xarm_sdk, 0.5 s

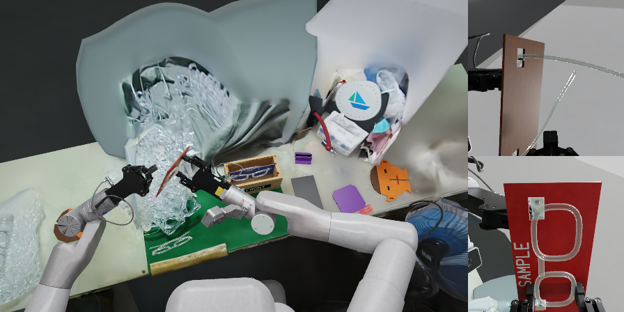R 443 105 328, 54 82 19, 50 -49 71, 46. L 422 177 373, 36 -86 37, 72 51 47, 0. Camera 73 -12 1133, 44 -2 -90, -6 -100 -1
right.set_servo_cartesian([443.1, 104.5, 327.6, 75.0, -42.3, 157.1])
right.set_gripper_position(555)
left.set_servo_cartesian([422.4, 176.6, 372.7, 51.8, 53.2, -9.3])
left.set_gripper_position(0)

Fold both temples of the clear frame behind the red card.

right.set_servo_cartesian([443.1, 104.6, 327.7, 75.1, -42.2, 157.1])
right.set_gripper_position(5)
left.set_servo_cartesian([427.7, 158.3, 356.3, 51.6, 53.0, -9.3])
